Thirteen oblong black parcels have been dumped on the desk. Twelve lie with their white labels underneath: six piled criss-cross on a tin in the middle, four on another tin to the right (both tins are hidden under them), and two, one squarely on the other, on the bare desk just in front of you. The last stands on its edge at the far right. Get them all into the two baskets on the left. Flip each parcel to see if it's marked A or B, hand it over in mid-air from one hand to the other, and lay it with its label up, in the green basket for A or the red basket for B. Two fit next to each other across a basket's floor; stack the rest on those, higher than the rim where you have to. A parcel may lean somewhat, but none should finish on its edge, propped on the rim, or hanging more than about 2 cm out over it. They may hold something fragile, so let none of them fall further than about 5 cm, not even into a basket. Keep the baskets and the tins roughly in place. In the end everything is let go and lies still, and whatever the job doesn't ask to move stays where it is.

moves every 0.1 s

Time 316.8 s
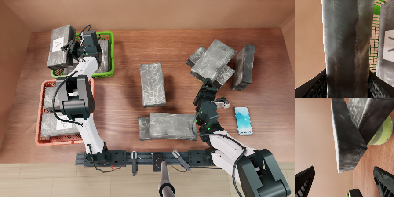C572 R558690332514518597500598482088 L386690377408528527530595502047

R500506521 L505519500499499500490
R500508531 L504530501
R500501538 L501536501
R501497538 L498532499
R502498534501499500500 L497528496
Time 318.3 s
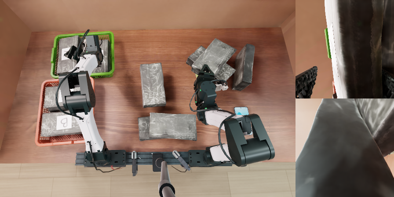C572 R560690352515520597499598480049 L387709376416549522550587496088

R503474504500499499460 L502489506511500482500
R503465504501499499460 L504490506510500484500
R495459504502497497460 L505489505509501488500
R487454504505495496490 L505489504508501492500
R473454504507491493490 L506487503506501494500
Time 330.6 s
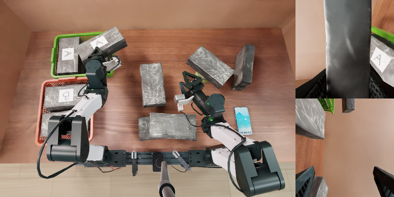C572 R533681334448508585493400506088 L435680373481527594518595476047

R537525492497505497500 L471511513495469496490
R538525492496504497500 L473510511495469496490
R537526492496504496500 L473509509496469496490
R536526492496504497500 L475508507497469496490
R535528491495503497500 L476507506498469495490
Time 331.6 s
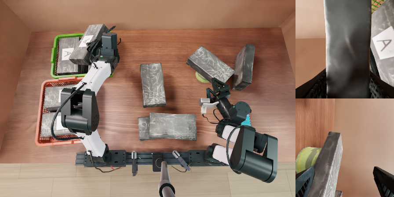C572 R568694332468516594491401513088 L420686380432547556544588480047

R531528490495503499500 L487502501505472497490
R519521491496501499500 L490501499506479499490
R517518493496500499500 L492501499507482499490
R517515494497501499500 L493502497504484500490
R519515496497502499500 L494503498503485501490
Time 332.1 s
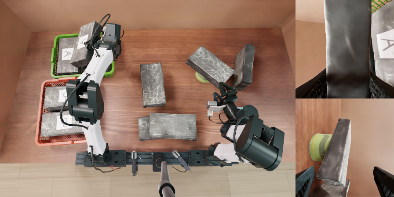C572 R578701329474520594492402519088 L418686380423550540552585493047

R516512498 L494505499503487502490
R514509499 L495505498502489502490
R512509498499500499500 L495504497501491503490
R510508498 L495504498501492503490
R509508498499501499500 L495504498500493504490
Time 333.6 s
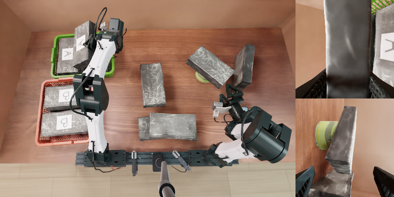C572 R587705328478522595491403520088 L416686379418549529553585504047

R500504499 L499503499
R500502499 L500502499
L500502499
L500503499
L500503499
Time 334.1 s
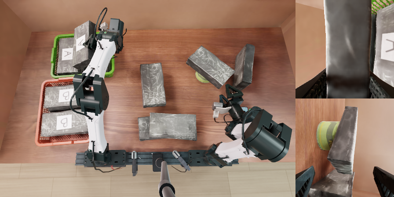C572 R587705328477522595491403521088 L416686380418549529552585505047

L500503498
L500503498
L500502499
hold
hold
R497503511 L504510501499501502490
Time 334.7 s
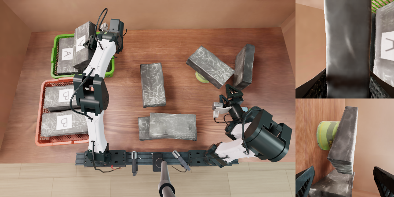C572 R587706328477522595491403521088 L416687379417549528552585504047

R493505521 L508520503499502503490
R491507531 L508530503499502503490
R491507534 L505537503498502503490
R493507532499503502500 L501534501497500503490
R495506530499504501500 L499527498496500502490
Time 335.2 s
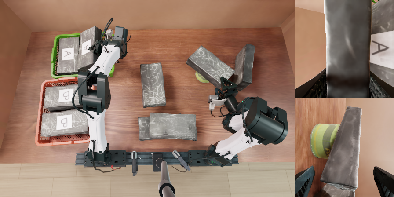C572 R583709339474522594489403520088 L418698381417547531550586503047

R496505526499504501500 L498514499498500500490
R496503523500504501500 L497505500500500498490
R497501517500504501492 L494501501500500492536
R498499512500503501492 L492500500501500486536
R498494508500503501460 L492501500502500480534
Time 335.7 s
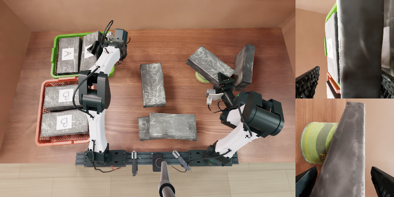C572 R582710346476523594490403521070 L418703380420552530555584499083

R498491506500502501460 L491500501503499475508
R497486506500501501460 L495499502506499472500
R495492502497501502460 L500497505508499469500
R495489501497502501460 L504497506509499470500
R495484501499502501460 L506498506508499472500
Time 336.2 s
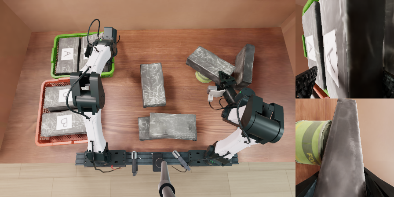C572 R582705348476523594491403521049 L417710379438573528576565500088

R495474501500501500460 L508497506507500477500
R496465502 L509496505507500482500
R488454503503499501490 L509489505506499487500
R482445506506497502490 L509484504506499491500
R483451507507498502490 L506482503505499493500
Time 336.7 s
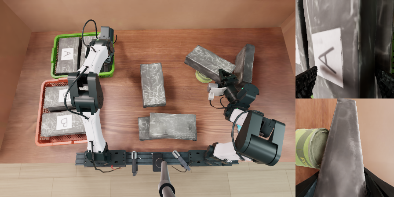C572 R579696347474527593494404527049 L419714379448581528584554501088

R477456506506497505490 L507475505506499494500
R469462504503495508490 L509468506506499494500
R462460503503494511490 L512462509507499494500
R460456503503494512490 L515454512509499494500
R460458503502494513490 L517452511509500494500
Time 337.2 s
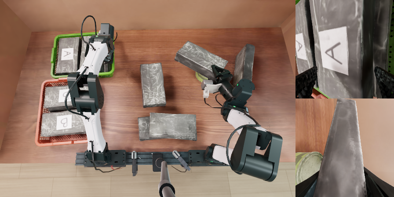C572 R565687347463526589503404529049 L421708378449582526585553500088

R459459502501494514490 L517451510509500494500
R472466503502496511490 L513460508508500494500
R471466502502496511490 L510463506509500490500
R467467501500495512490 L508465501508501487500
R459464500500493514490 L507462499508502485500
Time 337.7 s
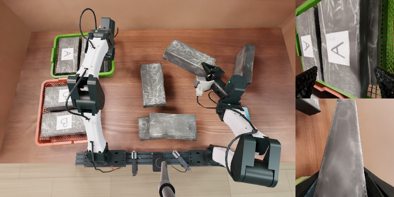C572 R551682347452525584513407535049 L425700378453584528587549500088

R458462501499492515490 L506460497510504481500
R457463500498492516490 L502463494511505478500
R462466500498493515490 L500471491509506479500
R461469499496492516490 L503479485506509478500
R459470499494491517490 L508484483506511477500
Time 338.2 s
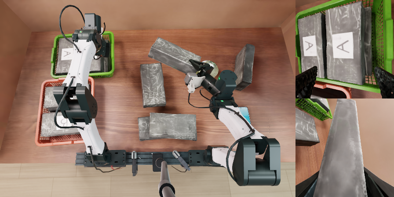C572 R535675346438521576524413544049 L425691376471588538595531501088

R464475499495492514490 L510486486505511479500
R461479498493490515490 L511479484508512479500
R457480498491488516490 L513475482511514477500
R465480498494490514490 L513479485509512481500
R464479497492489514490 L514475483511513481500
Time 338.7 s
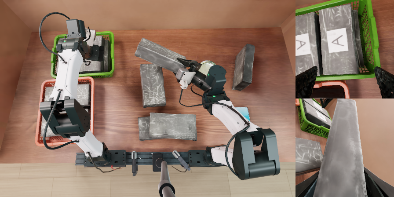C572 R522673346427519565532424557049 L426685370493588548599512493088

R461480496490488515490 L518475480512516479500
R455480495488485517490 L519472473514518478500
R455482494486484517490 L520466472517519478500
R458484494484484516490 L524464470519520479500
R460485493484483516490 L527465468519521479500
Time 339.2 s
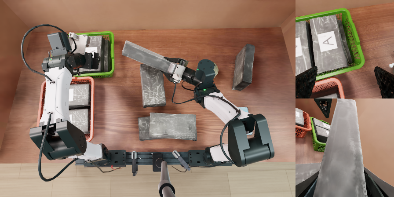C572 R507671346414515549532442575049 L430677360518577561598494479088

R462485492483483515490 L528467466520522480500
R464487491482482514490 L529467465521523482500
R467487491481482513490 L530468462521523483500
R470487491481481512490 L531467461522523484500
R474487490481481511490 L531468459523523486500
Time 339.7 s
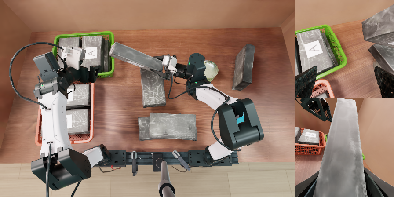C572 R496671345404510528523467591049 L437667347542555572590486458088

R477488490481481509490 L531470458524523487500
R482488490486485507490 L526476469518519489500
R486488490489487506490 L524479471516518490500
R488488490491489505490 L522482473515516492500
R488489492491490504490 L520483471515515492500
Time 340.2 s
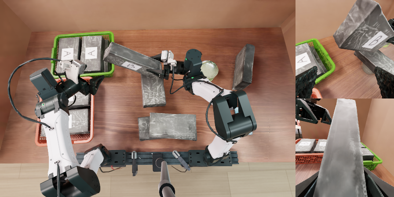C572 R492671344401506512511486598049 L444661336558537573581489442088

R489490493493492503490 L518482475514513493500
R491489495487494503490 L516484478512512494500
R492489495483496503490 L514487481510511494500
R492489496480497503490 L513488483509510495500
R493490497480498503490 L512489484508510495500
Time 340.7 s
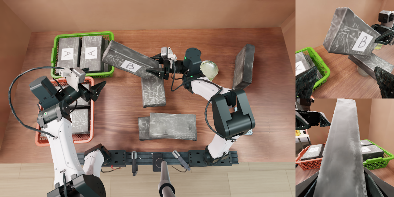C572 R491670343400505507507506600049 L447658330564527572576493435088

R493490497481498503490 L511489484508509495500
R493490497481498503490 L510490484508509495500
R493490497482498502490 L510490484508508495500
R493490498487498502490 L509490487507508496500
R493490498469498503490 L508491489505507496500
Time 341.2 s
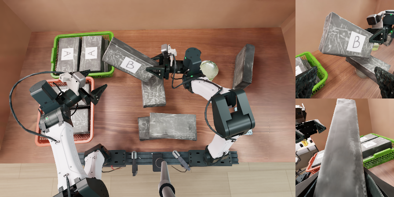C572 R491670342400504505506532595049 L449656327567522571573496432088

R493490498451499504490 L506492491504506496500
R493491498434499505490 L506493492503505496500
R493491498426499505490 L505493492503505496500
R493491498422499505490 L505493493503505497500
R493490498421498505490 L505494494502505497500
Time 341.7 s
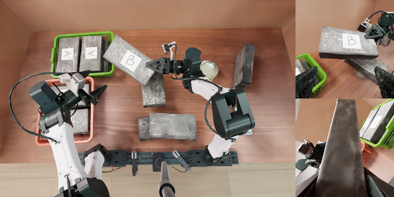C572 R491668343400501504503591540049 L449655326569520569571496430088

R493490498444498504490 L505495495501504498500
R493490498467498503490 L503496497
R493490498485499502490 L501496499
R493489498495499502490 L500497500
R493489498 L499497501
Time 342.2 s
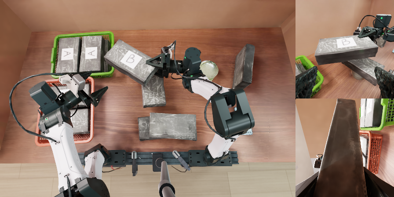C572 R491668343400500504500600501049 L451655325572518567569495428088

R493490498 L499497501
R494491498 L499497501
R497493499 L499497502
R499496500 L499497502
R500496501 L499497501
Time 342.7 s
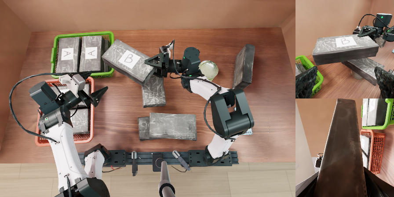C572 R490666342400499502499600501049 L451655325572518567569495428088

R500497501 L499498501
R500497500
hold
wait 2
L499501501484495483500
L499501501468491467500
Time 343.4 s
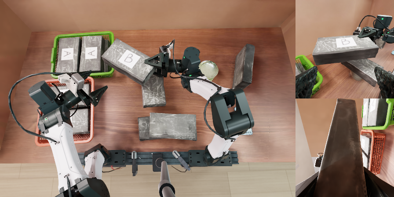C572 R489666343400498502499600502049 L451654325572517568570487429088

L500501500454488453500
L500502500447487446500
L500502500444486443500
L500502500442486441500
L504505502457489454500
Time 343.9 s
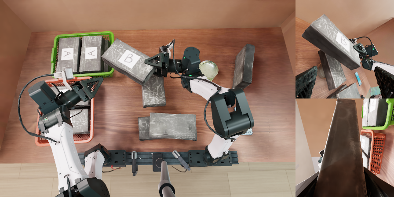C572 R489666342400498502499600502049 L450653326570515569547417471088

L507508504472491468500
L513518504481492476500
L518528505483493477500
L520533507483492477500
L520536510482490475500
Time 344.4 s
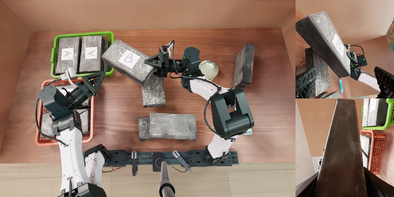C572 R489666342400498502499600502049 L456654329568506573528406481088

L521537512482489475500
L520538514482488474500
L518538516483487475500
L516541518484486475500
L514537520485487479500
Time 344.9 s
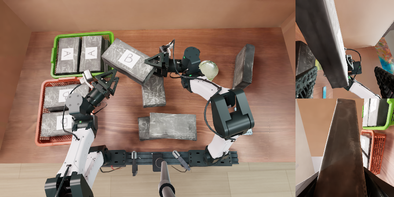C572 R490665342400498502498600503049 L467661335563495578504401490088

L512534522486489483500
L509525522489491489500
L508521520491493493500
L506513515494495496500
L506504514497496498500
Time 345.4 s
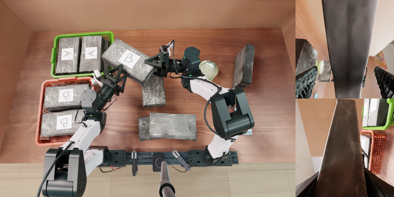C572 R490665342400498502498600503049 L471669343557498582494400501088

L506497513500497498500
L506497511
L506499509
L506500508
L506498508
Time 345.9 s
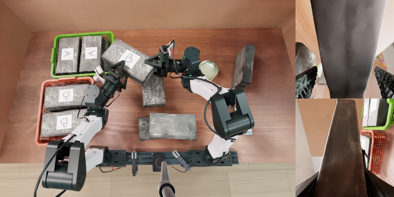C572 R490665342400498502498600503049 L473669347555497583494400501088

L506499508
L505499506
L504499503500499499460
L503499501500500499460
L503499501500500499460
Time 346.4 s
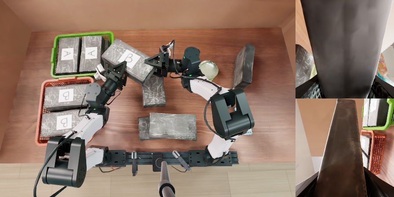C572 R490665342400498502498600503049 L474668349555497584494400501049

L503500500500500499460
L503500500500500499460
L503500500500500499460
L503500500500500499460
L503501500
